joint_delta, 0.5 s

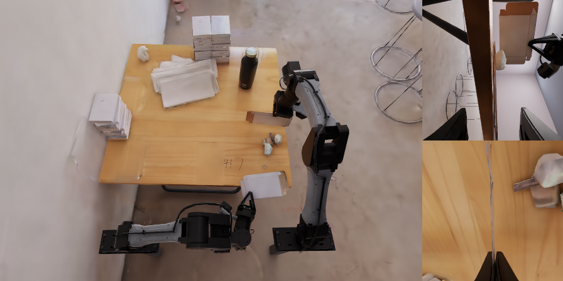R joints 4 130 123 -76 -10 103, 463 -247 121, 10 18 -98, -99 15 -8, 3. L joints -90 152 63 88 -74 -92, 158 -129 0, 96 -29 -1, 1 -1 100, 42. Camera -110 16 986, 47 0 -88, -1 -100 -1

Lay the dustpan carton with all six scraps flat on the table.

R498516511492499497497 L495500506496497500499
